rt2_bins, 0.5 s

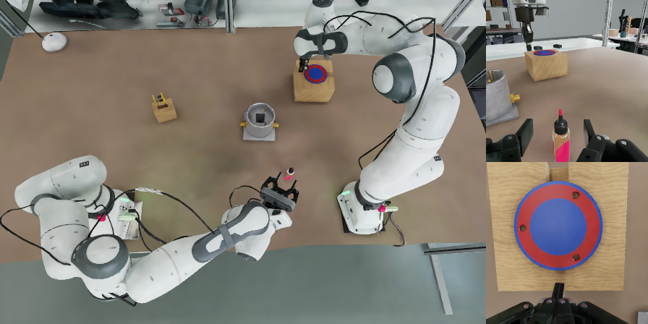R 587 -322 136, -1 0 -100, -100 5 1, 0. L 58 -205 145, 82 -50 -27, -52 -85 0, 62. Camera -260 -12 1160, 36 -2 -93, -4 -100 1

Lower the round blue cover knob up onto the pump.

0 128 128 117 128 128 128 254 128 128 128 128 128 128 76
